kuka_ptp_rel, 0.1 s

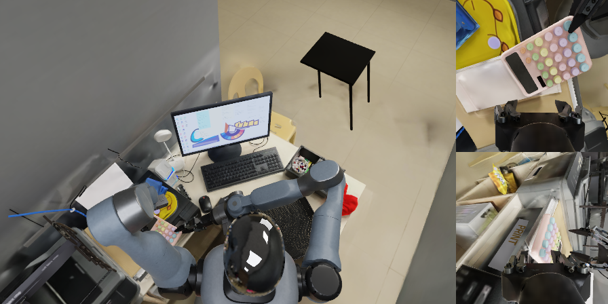R joints -148 -77 93 112 -13 5 -2, 210 277 211, -23 85 -47, -12 46 88, 44. L joints 69 77 0 -135 -81 25 32, 174 432 246, -20 27 -94, -82 -58 0, 76. Camera -118 44 1400, 52 3 -85, 5 -100 -1

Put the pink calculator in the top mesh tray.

R: PTP_REL {A1 -0.92, A2 0.28, A3 0.48, A4 0.00, A5 -0.81, A6 -0.14, A7 -0.27}
R: GRIP(0.0)
L: GRIP(76.3)
